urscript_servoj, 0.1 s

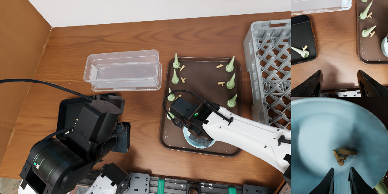R joints 55 101 59 -50 12 -12, 200 -43 45, 15 -14 -98, 89 -41 19, 18. L joints -29 45 64 -83 -12 -23, 150 205 249, 50 -3 -87, -6 -100 0, 43. Camera 40 24 754, 37 22 -91, 10 -98 -19
servoj([0.9632, 1.7569, 1.0346, -0.8682, 0.2045, -0.2047]) # right
rq_move(205) # right
servoj([-0.5049, 0.7807, 1.1104, -1.4423, -0.2031, -0.3984]) # left
rq_move(137) # left

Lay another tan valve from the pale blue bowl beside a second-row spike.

servoj([0.9539, 1.7794, 1.0015, -0.8114, 0.2041, -0.2139]) # right
rq_move(202) # right
rq_move(135) # left
